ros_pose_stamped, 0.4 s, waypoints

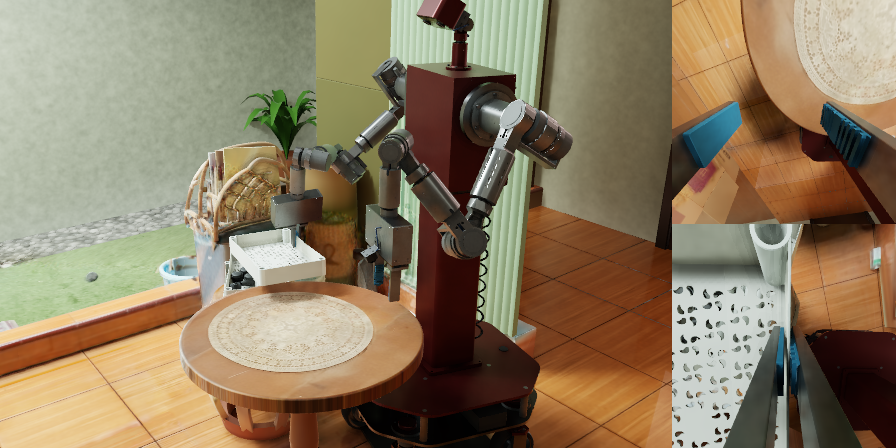R 373 -265 53, -4 -28 -96, -100 -4 5, 4. L 367 389 189, 0 -1 -100, -1 -100 1, 74. Camera 950 1678 847, -32 -88 -34, -94 34 0
right_pose: {position: {x: 0.3725, y: -0.2648, z: 0.0525}, orientation: {x: 0.715, y: -0.684, z: 0.083, w: 0.117}}
right_gripper: {position: 0.0039}
left_pose: {position: {x: 0.3673, y: 0.3890, z: 0.1892}, orientation: {x: 1.000, y: -0.003, z: 0.002, w: 0.007}}
left_gripper: {position: 0.0740}

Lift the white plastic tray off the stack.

right_pose: {position: {x: 0.3300, y: -0.0893, z: 0.0667}, orientation: {x: 0.859, y: -0.500, z: 0.088, w: 0.058}}
right_gripper: {position: 0.0000}
left_pose: {position: {x: 0.3674, y: 0.3891, z: 0.1893}, orientation: {x: 1.000, y: -0.003, z: 0.003, w: 0.007}}
